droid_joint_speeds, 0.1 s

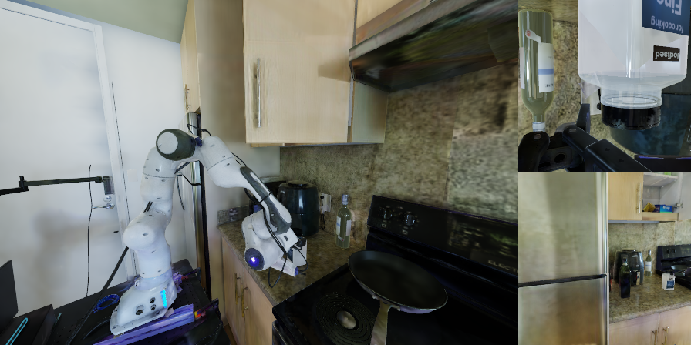R joints -24 13 -21 -137 109 110 -150, 542 -251 154, 91 33 -24, -34 94 0, 87. Camera -41 -739 563, 61 78 -14, 79 -61 -1

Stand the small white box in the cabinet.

[0.03, 0.04, 0.03, 0.05, 0.07, 0.02, 0.01, 0.00]
